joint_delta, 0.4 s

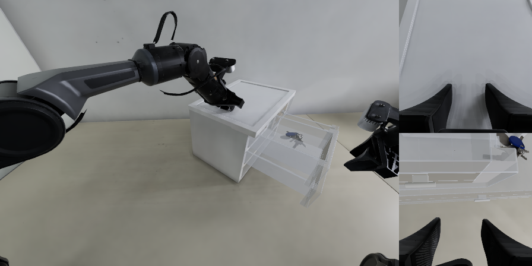R joints -46 75 -49 28 65 -101, 231 -400 180, 38 20 -90, 66 -75 11, 45. L joints -45 120 -115 1 46 0, 418 -106 244, 51 -47 -72, -69 -73 0, 39. Camera -13 -30 462, 79 3 -61, 0 -100 -4

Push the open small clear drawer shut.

R562439567541490470501 L500508497500516500499
